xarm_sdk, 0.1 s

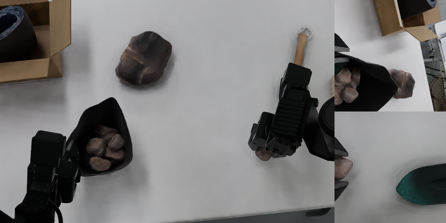R 456 -179 46, -1 2 -100, -38 -93 -1, 37. L 444 219 141, 72 -9 -68, -20 -98 -8, 9. Camera 217 37 1031, 31 -1 -95, -4 -100 0
right.set_servo_cartesian([456.3, -179.0, 46.5, -179.2, 0.7, -22.2])
right.set_gripper_position(295)
left.set_servo_cartesian([444.2, 219.2, 141.0, -173.3, -46.4, -16.2])
left.set_gripper_position(71)

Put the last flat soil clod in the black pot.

right.set_servo_cartesian([460.5, -161.9, 89.8, -175.4, 1.2, -27.8])
right.set_gripper_position(0)
left.set_servo_cartesian([444.1, 219.2, 141.0, -173.3, -46.3, -16.2])
left.set_gripper_position(0)
